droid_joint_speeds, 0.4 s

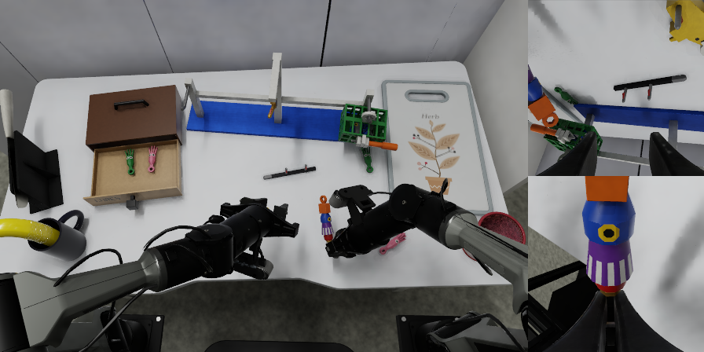R joints 23 85 -36 41 46 -30, 168 -112 88, -10 53 -84, 34 -78 -52, 5. L joints -60 86 -48 48 23 101, 234 8 154, 56 -36 -75, 35 92 -19, 36. Camera 3 -5 844, 40 4 -92, 0 -100 -4

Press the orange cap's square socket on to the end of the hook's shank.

[-0.01, 0.77, -0.34, 0.17, 0.08, 0.26, 1.00, 0.00, 0.00, 0.00, -0.02, -0.01, 0.03, 0.64]
